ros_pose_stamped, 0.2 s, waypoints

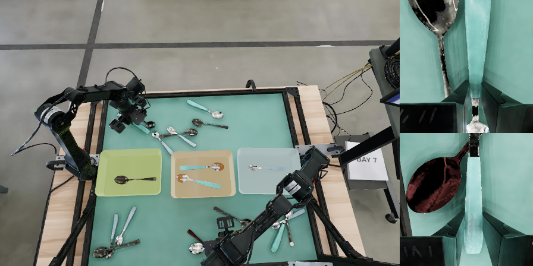R -294 -94 12, 1 -2 -100, 100 8 1, 18. L 240 298 14, -3 3 -100, -81 59 4, 12. Camera -254 4 988, 40 -2 -92, -5 -100 0
right_pose: {position: {x: -0.2935, y: -0.0943, z: 0.0124}, orientation: {x: 0.679, y: 0.734, z: -0.005, w: 0.011}}
right_gripper: {position: 0.0182}
left_pose: {position: {x: 0.2396, y: 0.2979, z: 0.0140}, orientation: {x: 0.453, y: -0.891, z: -0.017, w: 0.006}}
left_gripper: {position: 0.0117}

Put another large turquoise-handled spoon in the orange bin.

right_pose: {position: {x: -0.2935, y: -0.0943, z: 0.0124}, orientation: {x: 0.679, y: 0.734, z: -0.006, w: 0.012}}
right_gripper: {position: 0.0000}
left_pose: {position: {x: 0.2394, y: 0.2976, z: 0.0278}, orientation: {x: 0.453, y: -0.891, z: -0.017, w: 0.005}}
left_gripper: {position: 0.0000}
